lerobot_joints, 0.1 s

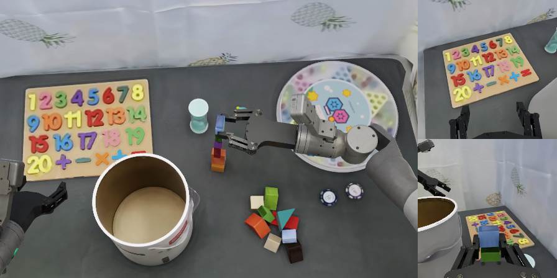R joints 58 33 -92 -52 78 -32 51, 534 -29 231, 26 96 -1, 96 -26 3, 28. L joints 9 26 -18 -115 -10 56 -32, 463 329 195, 77 -21 -61, -26 -96 0, 72. Camera 135 41 1149, 38 -4 -92, -10 -100 0
{"right_j1.pos": 58.1, "right_j2.pos": 32.5, "right_j3.pos": -92.1, "right_j4.pos": -51.6, "right_j5.pos": 77.9, "right_j6.pos": -32.3, "right_j7.pos": 50.8, "right_grip.pos": 39, "left_j1.pos": 8.9, "left_j2.pos": 26.0, "left_j3.pos": -18.3, "left_j4.pos": -115.2, "left_j5.pos": -10.1, "left_j6.pos": 56.2, "left_j7.pos": -32.5, "left_grip.pos": 100}

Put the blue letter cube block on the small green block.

{"right_j1.pos": 57.7, "right_j2.pos": 31.4, "right_j3.pos": -91.9, "right_j4.pos": -49.7, "right_j5.pos": 78.1, "right_j6.pos": -32.7, "right_j7.pos": 51.5, "right_grip.pos": 24, "left_j1.pos": 8.9, "left_j2.pos": 26.0, "left_j3.pos": -18.3, "left_j4.pos": -115.2, "left_j5.pos": -10.1, "left_j6.pos": 56.2, "left_j7.pos": -32.5, "left_grip.pos": 100}
